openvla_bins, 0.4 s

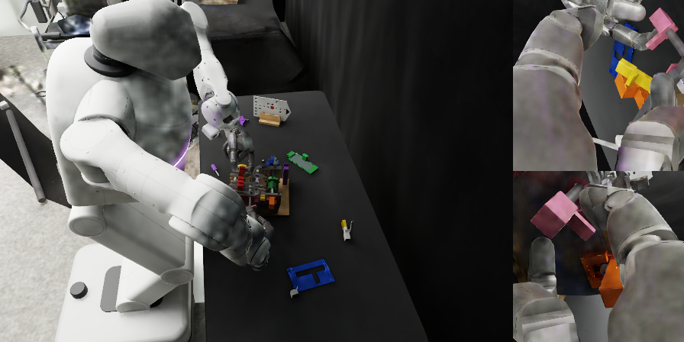R -18 131 1195, -40 -49 77, -46 -62 -63, 31, tips -47 -75 198, -44 -113 198, -24 -78 97, -5 -82 91, 16 -87 80. L -57 1 1209, -16 94 -31, 52 35 78, 48, tips -50 67 199, -48 124 199, -25 77 99, -5 79 94, 14 83 85. Camera 1058, 0 -69 -73

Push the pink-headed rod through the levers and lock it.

127 128 133 128 128 128 91 128 128 128 128 128 128 128 128 128 128 128 128 128 128 128 128 128 128 128 128 128 134 128 128 128 128 128 128 128 128 128 128 128 128 128 128 128
